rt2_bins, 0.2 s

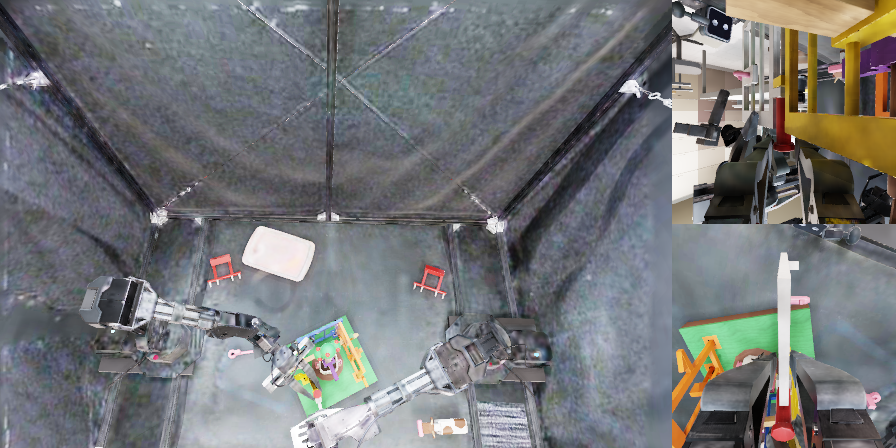R -203 0 182, 8 3 -100, -30 95 0, 8. L -143 22 204, -64 -71 -29, 75 -67 -1, 19. Camera -197 -1 1249, 44 -2 -90, 2 -100 3

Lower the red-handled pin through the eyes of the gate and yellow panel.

0 128 128 128 128 128 128 255 128 128 126 130 127 128 98
